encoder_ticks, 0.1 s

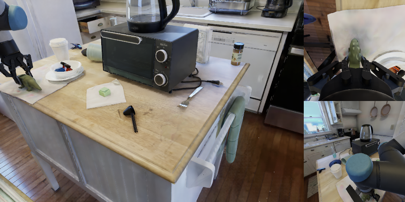R joints -149 -69 115 -128 -103 -59, 381 321 42, 0 -25 -97, 100 2 0, 40. Camera 10 -547 411, 71 44 -55, 51 -86 -4
352,1260,3355,591,879,1375,40

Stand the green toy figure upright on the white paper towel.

352,1258,3354,595,879,1375,62
